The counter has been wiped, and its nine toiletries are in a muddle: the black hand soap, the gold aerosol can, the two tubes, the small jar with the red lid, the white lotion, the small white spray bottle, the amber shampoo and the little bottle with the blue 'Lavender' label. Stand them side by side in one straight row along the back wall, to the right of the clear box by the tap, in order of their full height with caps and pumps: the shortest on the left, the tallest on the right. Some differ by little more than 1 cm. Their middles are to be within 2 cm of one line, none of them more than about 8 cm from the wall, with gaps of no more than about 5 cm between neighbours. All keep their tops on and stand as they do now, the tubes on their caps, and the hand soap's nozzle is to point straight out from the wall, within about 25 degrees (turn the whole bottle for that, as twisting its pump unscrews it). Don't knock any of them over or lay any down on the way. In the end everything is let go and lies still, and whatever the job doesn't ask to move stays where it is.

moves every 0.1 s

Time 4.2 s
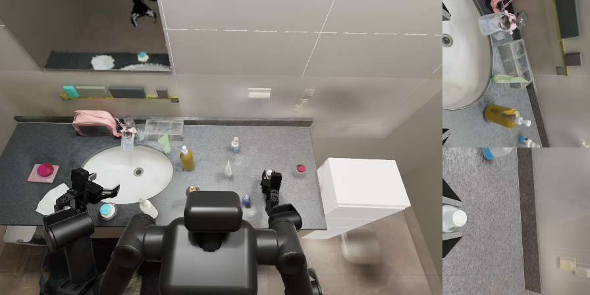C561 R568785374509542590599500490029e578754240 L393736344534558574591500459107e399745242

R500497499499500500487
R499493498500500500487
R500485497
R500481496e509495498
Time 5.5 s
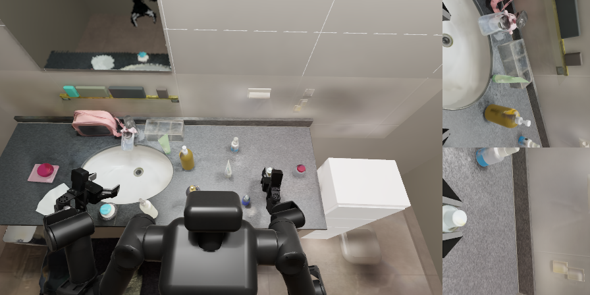C561 R566779374507542590600501492029e581753241 L393736344534558574591500459107e399745242

R480505536502489501490e501514534
R475505545503486502490e501515544
R471502551503483502490e500514552
R469498556502482501490e500511559
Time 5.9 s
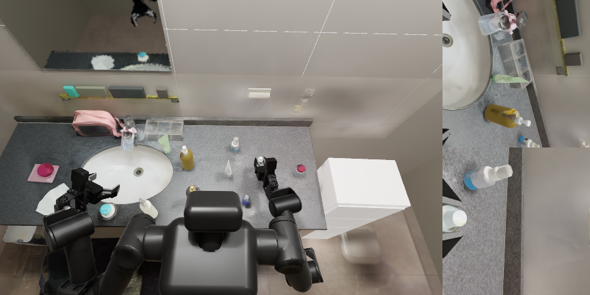C561 R554781393483540590599504517029e582759261 L393736344534558574591500459107e399745242

R469493557502481500490e500507565
R470488557502481499490e501500566
R473485553501482498490e501494565
R477481549501482498490e500489562
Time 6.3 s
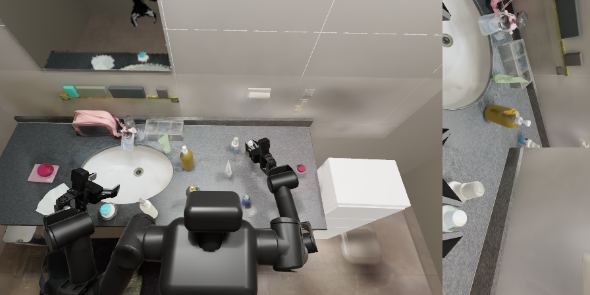C561 R542778415459539582590503544029e582759286 L393736344534558574591500459107e399745242

R482478543500484498490e500485556
R488478536499487497490e500483549
R491479529500490497490e500483540
R495483522500493498490e500486529
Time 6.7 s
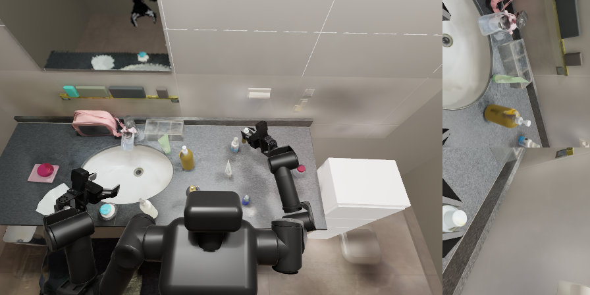C561 R537770427446542573580501560029e582754304 L393736344534558574591500459107e399745242

R498490513500496499490e500491517
R500496506e500496507
hold
hold
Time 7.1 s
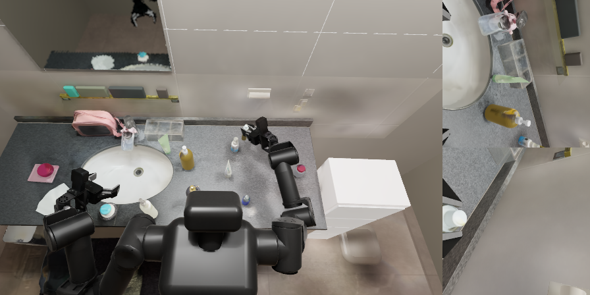C561 R537769430444542572579500561029e582752307 L393736344534558574591500459107e399745242

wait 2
R497502503
R494505507
R492507509
R492507509
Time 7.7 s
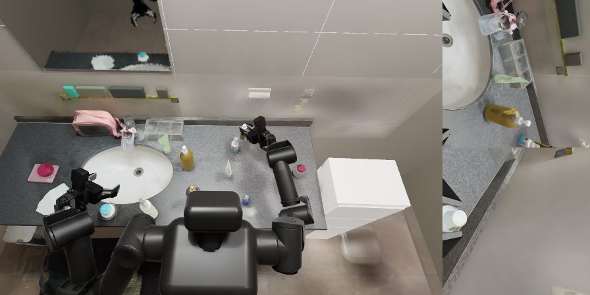C561 R535771432444542572579500561029e580751309 L393736344534558574591500459107e399745242

R493507508
R493507508
R493507509
R492507509
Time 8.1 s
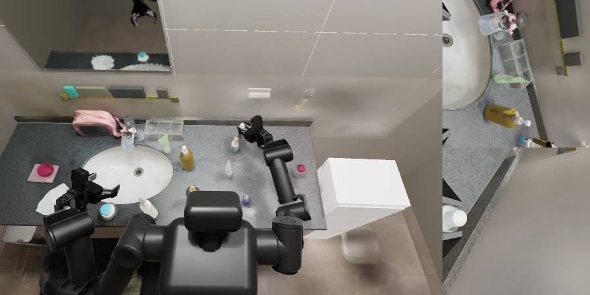C561 R532774436444542572579500561029e577751312 L393736344534558574591500459107e399745242

R492507509
R492507509
R493507509
R493506509e498493510
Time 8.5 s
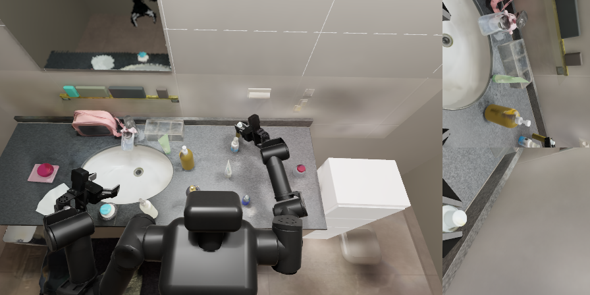C561 R529777439444542572579500561029e574750316 L393736344534558574591500459107e399745242

R492507509e499493510
R493507509
R493507508
R492507508
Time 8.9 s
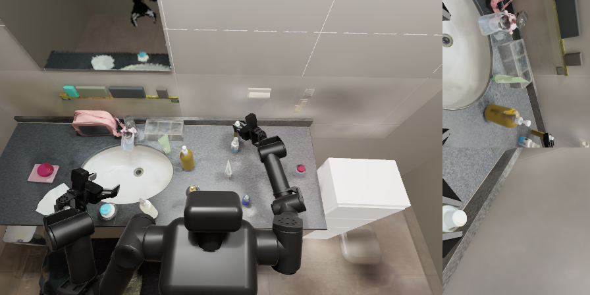C561 R526780443444542572579500561029e573747319 L393736344534558574591500459107e399745242

R492507509
R492507509
R493507509e496491511
R492508508e496490512
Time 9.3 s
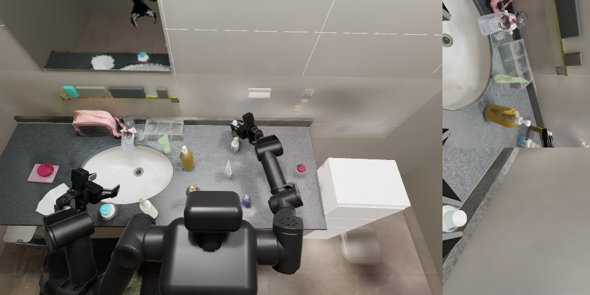C561 R523782446444541572579501561029e570745323 L393736344534558574591500459107e399745242

R495509507
R495508505
R497506503
R498504502
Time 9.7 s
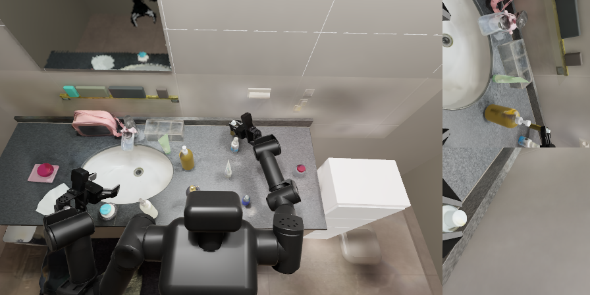C561 R522785448444542572579500561029e568743326 L393736344534558574591500459107e399745242

R498502501500500500509
R499502500
R499502499499500500515e506496502
R499501499499500500515e507496502
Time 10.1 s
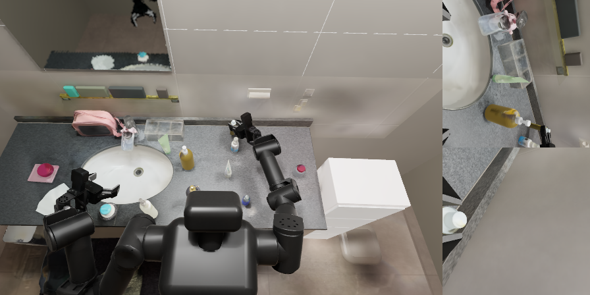C561 R522786448444542572579501561037e568742326 L393736344534558574591500459107e399745242

R504498496500499498511
R505495493
R512490485
R516485479
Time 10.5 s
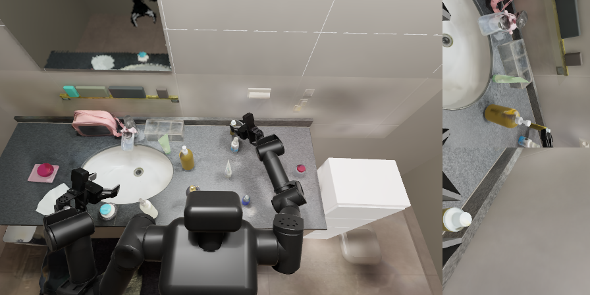C561 R525782445444542571579500562043e575744322 L393736344534558574591500459107e399745242

R522478471
R524474465
R527473463
R526474462
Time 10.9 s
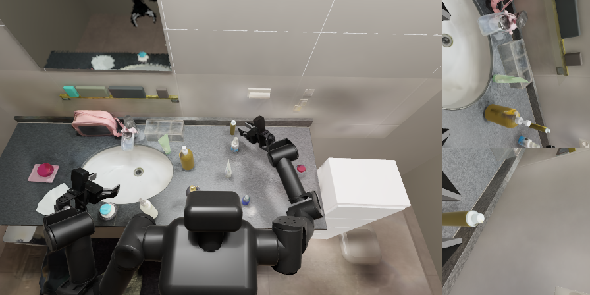C561 R535772433444542572579500561043e588746312 L393736344534558574591500459107e399745242

R526474462
R525474462
R526474462
R525474462
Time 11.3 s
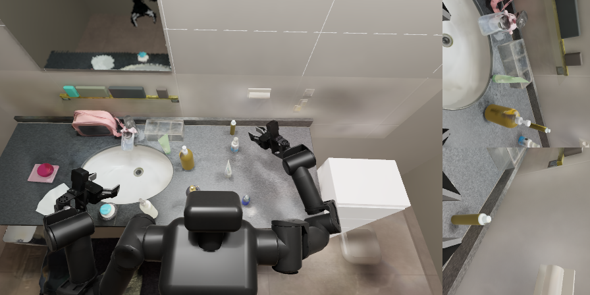C561 R548758417444542572579500561043e602742298 L393736344534558574591500459107e399745242

R522478467
R518482471
R512489479499500500509
R507495485499500500509
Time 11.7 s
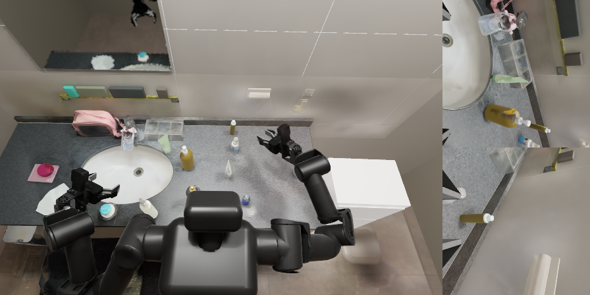C561 R556750408445541572579499561048e610738289 L393736344534558574591500459107e399745242

R500500491498499501506
R497503495
R495503497
R496503497
R496503497
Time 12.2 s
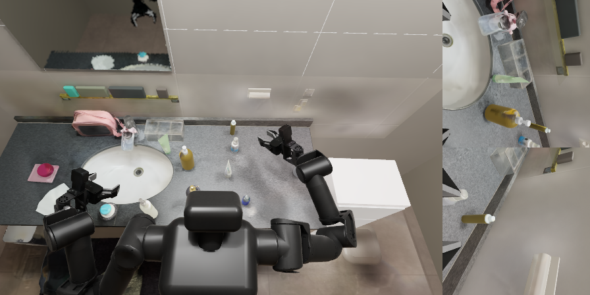C561 R556750406445542572579500561052e611738287 L393736344534558574591500459107e399745242

R496503498
R497503498
R498501499
hold
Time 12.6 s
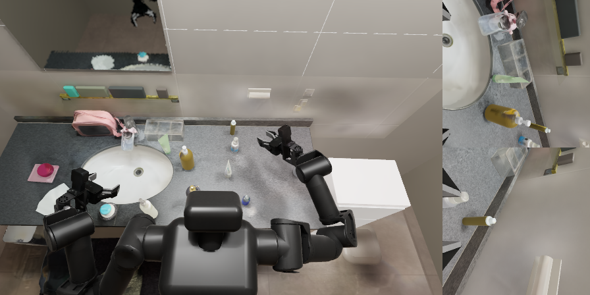C561 R556750406444542571579500561052e611737287 L393736344534558574591500459107e399745242

hold
hold
R494512494500499499500e498504495
R478543477497497496500e492514483
R457576451494494495500e483525467
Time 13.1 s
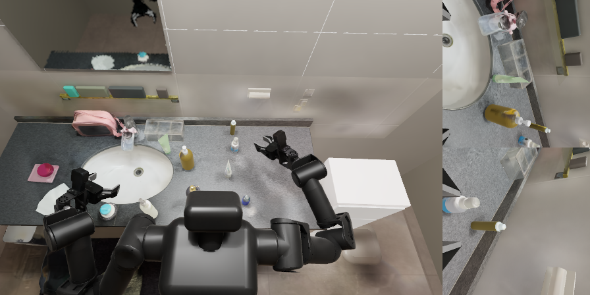C561 R550761400445546570577497563052e608741283 L393736344534558574591500459107e399745242

R442588429493491496500e478529452
R438579418493491498500e476524446
R446556424494493500500e478516449
R464531447496496501500e485508465
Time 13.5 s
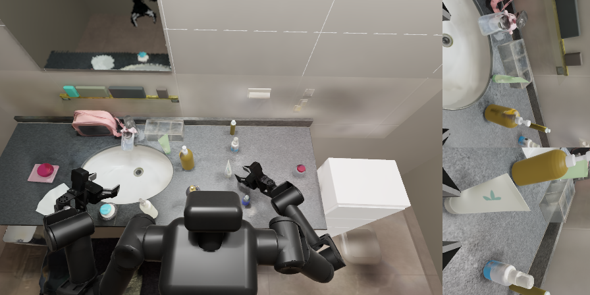C561 R530787375440552561571499571052e600749266 L393736344534558574591500459107e399745242

R484512476e494502484
R496503494
hold
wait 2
R497503503
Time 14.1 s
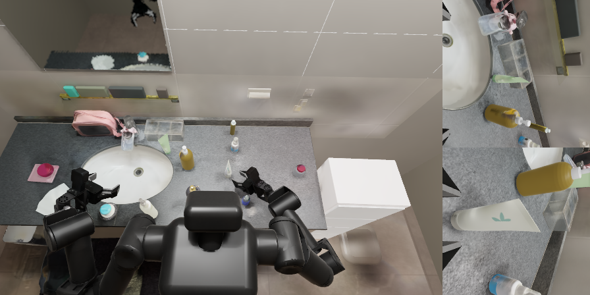C561 R526790369439553559570501572052e599750262 L393736344534558574591500459107e399745242

R494505506
R493506507
R493507507
R493507507
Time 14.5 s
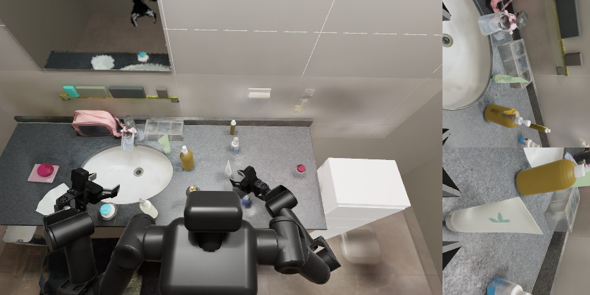C561 R523793371439553559570501572052e596752265 L393736344534558574591500459107e399745242

R492507508
R492507508
R492506508
R493506508
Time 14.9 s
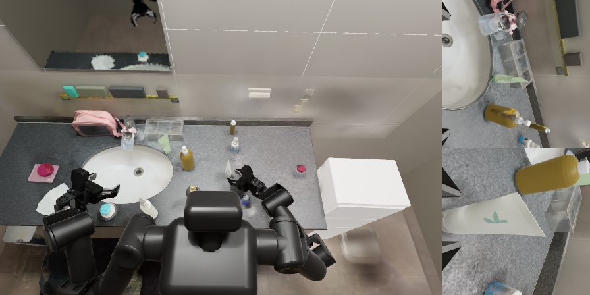C561 R520796374439553559570501572052e594754268 L393736344534558574591500459107e399745242

R493506508
R493507508
R493507508
R493506508
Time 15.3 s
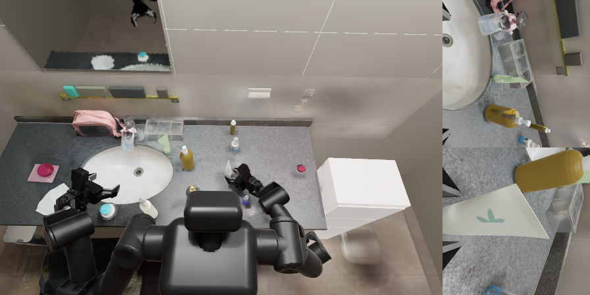C561 R517798377439553559570501572052e591756271 L393736344534558574591500459107e399745242

R492506508
R493506507
R494505506
R496503505500500500493
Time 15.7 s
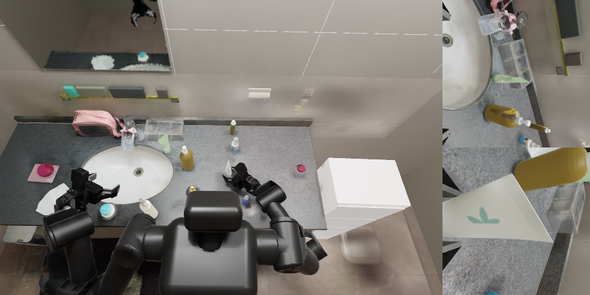C561 R515801379439553559570501572052e588758273 L393736344534558574591500459107e399745242

R497502504500500500493
R499502502500500500473
R499501501500500500477
R500500501500500500485
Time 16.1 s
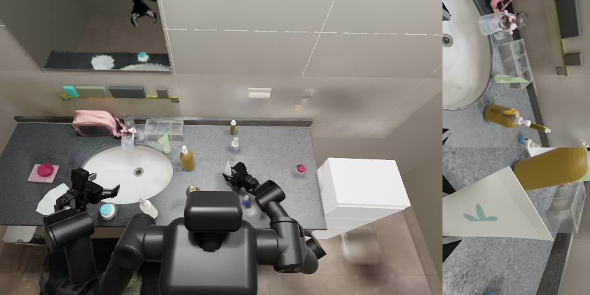C561 R514801380439553559570501572036e588758274 L393736344534558574591500459107e399745242

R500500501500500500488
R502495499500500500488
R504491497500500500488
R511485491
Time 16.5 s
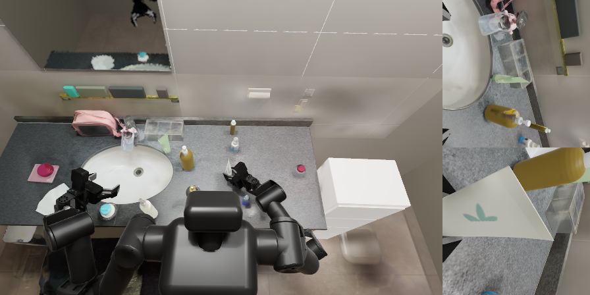C561 R515798379439553559569501572035e589757273 L393736344534558574591500459107e399745242

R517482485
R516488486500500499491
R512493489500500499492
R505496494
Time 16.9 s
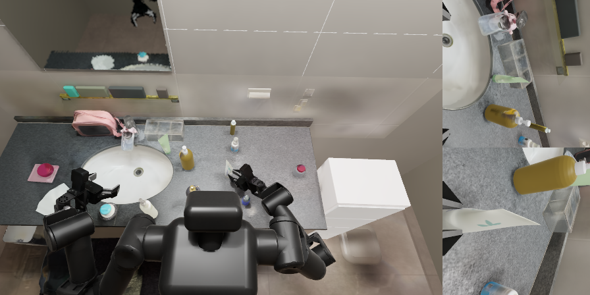C561 R520794374439553559569500572025e594754268 L393736344534558574591500459107e399745242

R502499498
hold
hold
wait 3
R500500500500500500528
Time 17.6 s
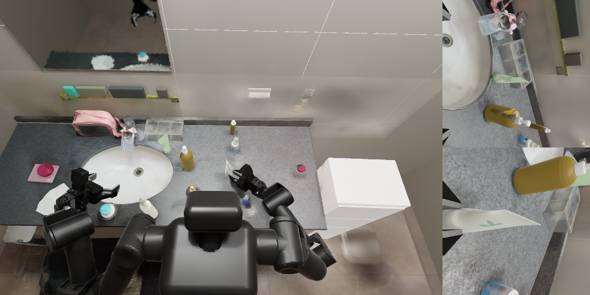C561 R520794374439553559569500572029e594754268 L393736344534558574591500459107e399745242

R500500500500500500528
R500500500500500500519
hold
hold
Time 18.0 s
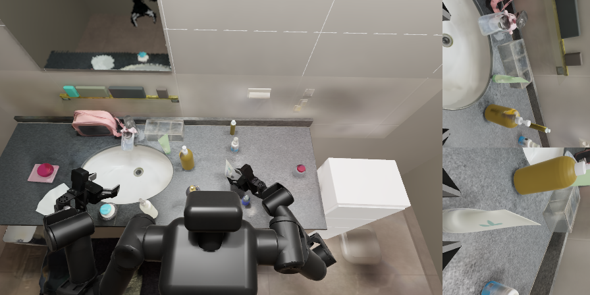C561 R520794374439553559569500572052e594754268 L393736344534558574591500459107e399745242

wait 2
R499506501
R498511503499500499500
R498511502
R497508503499500499500
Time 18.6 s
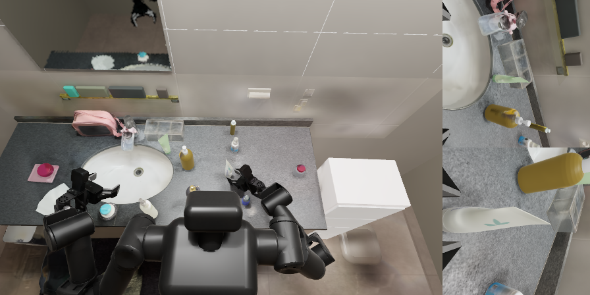C561 R520797375440554558570500572052e593755269 L393736344534558574591500459107e399745242

R497510503498500499500
R497509503
R496506504
R494505505
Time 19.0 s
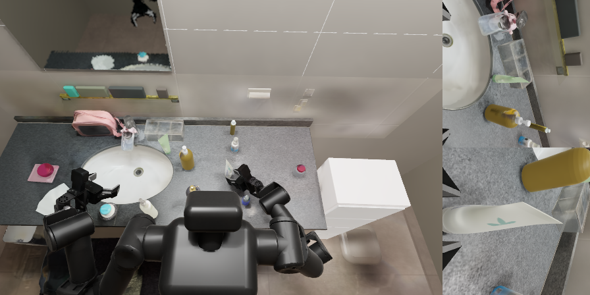C561 R519800376440556558570501572052e592756270 L393736344534558574591500459107e399745242

R494504505
R497502503
R497502503
R496503504
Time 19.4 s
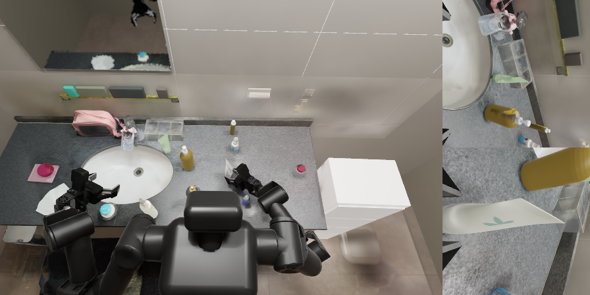C561 R517801377440556558570501572052e590757272 L393736344534558574591500459107e399745242

R495503504
R496502504
R497502503
R497502502
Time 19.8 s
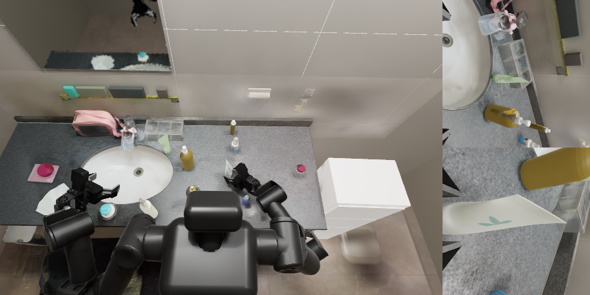C561 R516802378440556558570501572052e589757273 L393736344534558574591500459107e399745242

R497502502
R497502503
R497502503
R497502503
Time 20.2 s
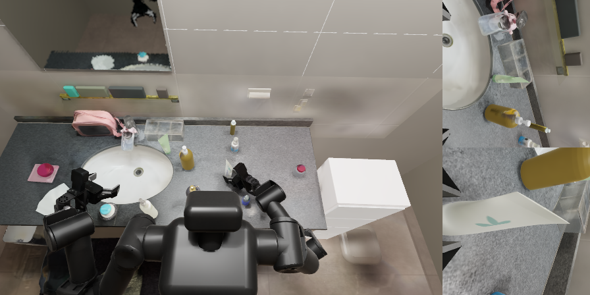C561 R515803379440556558570501572052e588758274 L393736344534558574591500459107e399745242

R498501502
R498501502500500499493
R497502502500500499493
R497501502500500500495
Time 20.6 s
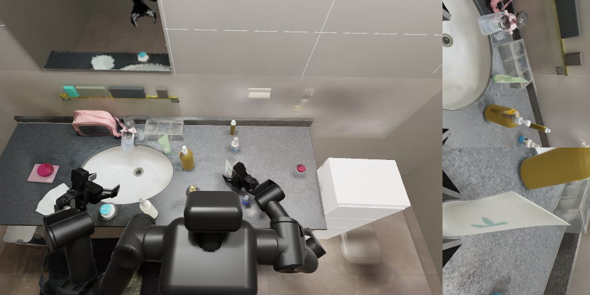C561 R515804380441556558570500572046e588758275 L393736344534558574591500459107e399745242

R499501501500500500475
R499500501501500500475
R499500501501499500484
R499500500500499500487
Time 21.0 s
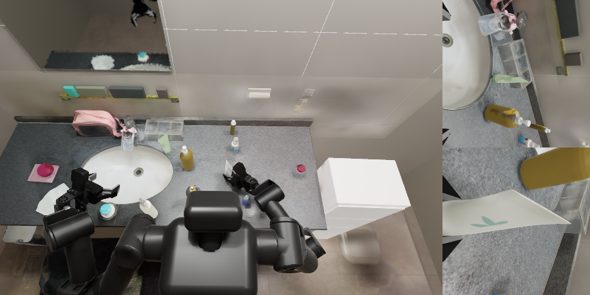C561 R514804380440556558569500572035e588758275 L393736344534558574591500459107e399745242

R500498501500500500487
R500495500500500500487
R500496500
R500497501
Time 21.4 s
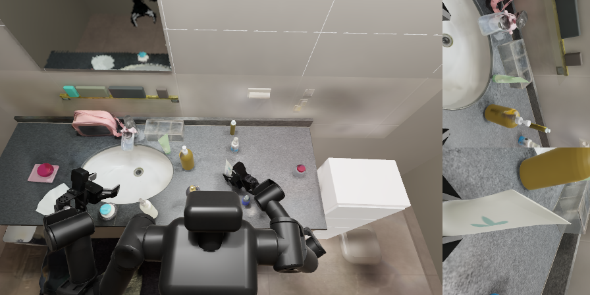C561 R514803380440556557569500572035e588758275 L393736344534558574591500459107e399745242

hold
hold
R501497499
R503496497
R507493494
